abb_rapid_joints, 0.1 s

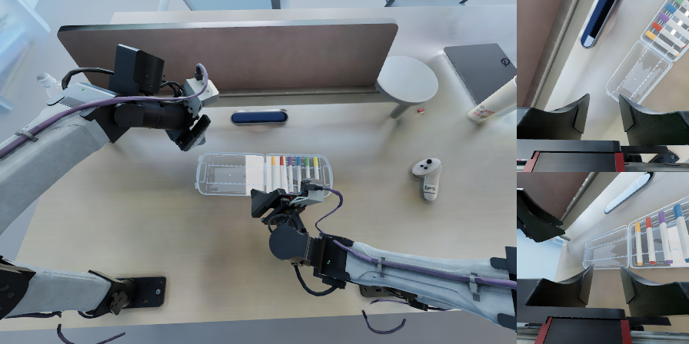R joints 73 95 39 28 53 66, 230 -12 97, 92 27 -29, 2 -76 -65, 57. L joints -23 101 87 -40 17 32, 392 161 156, 39 -49 -78, -85 -52 -10, 60. Camera 89 11 625, 36 -2 -93, -4 -100 0
T_ROB_R: MoveAbsJ [72.6,95.0,38.7,28.2,52.7,65.5], vmax, fine, tool0;
T_ROB_R: g_MoveTo 57.0;
T_ROB_L: MoveAbsJ [-22.5,101.0,86.8,-40.4,17.5,32.4], vmax, fine, tool0;
T_ROB_L: g_MoveTo 59.7;

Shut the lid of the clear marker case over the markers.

T_ROB_R: MoveAbsJ [75.7,101.3,45.3,33.2,59.3,47.0], vmax, fine, tool0;
T_ROB_R: g_MoveTo 62.6;
T_ROB_L: MoveAbsJ [-19.7,108.8,88.2,-42.2,31.5,48.6], vmax, fine, tool0;
T_ROB_L: g_MoveTo 48.0;
